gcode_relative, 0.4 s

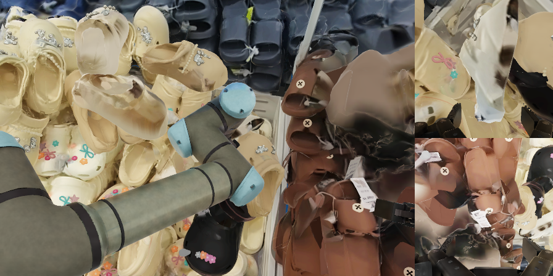R 373 -366 1354, 46 2 -89, 2 100 3, 88. L 639 20 1053, 25 20 -95, -57 -76 -31, 79. Camera 94 -72 1952, 51 10 -85, 20 -98 0

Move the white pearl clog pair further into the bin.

T2 G91 G1 X11.1 Y9.4 Z-44.5 A0.0 B1.0 C0.8 S86.9
